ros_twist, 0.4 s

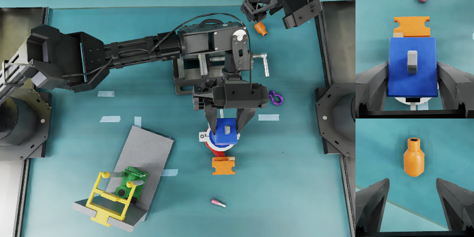R 297 -238 64, 5 -9 -99, -49 87 -10, 49. L -44 -98 128, -71 1 -70, 0 100 1, 46. Camera -142 2 673, 23 2 -97, -1 -100 -2

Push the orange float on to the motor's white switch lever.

right_twist: {linear: {x: -0.001, y: 0.001, z: -0.013}, angular: {x: -0.04, y: -0.13, z: 0.02}}
right_gripper: {position: 0.041}
left_twist: {linear: {x: 0.000, y: 0.000, z: 0.000}, angular: {x: 0.00, y: 0.00, z: 0.00}}
left_gripper: {position: 0.033}
